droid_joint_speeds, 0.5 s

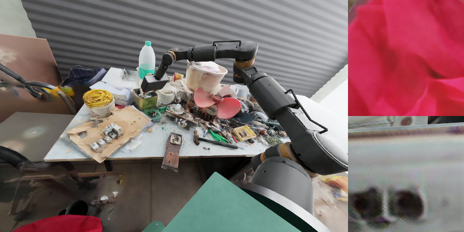R joints 30 58 143 60 -78 45 30, 737 -422 117, 47 -1 -88, -3 -100 0, 63. L joints -84 -90 104 -102 18 46 -23, 470 418 -344, 58 0 -81, 4 -100 3, 72. Base. Head -42 45. Camera 178 -33 511, 49 -61 -63, -65 -73 21

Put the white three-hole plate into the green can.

[-0.06, 0.01, -0.04, 0.00, -0.03, -0.08, 0.07, 0.19, 0.00, 0.00, 0.00, 0.00, 0.00, 0.00, 0.00, 0.00, 0.000, 0.000, 0.000, 0.00, 0.00]
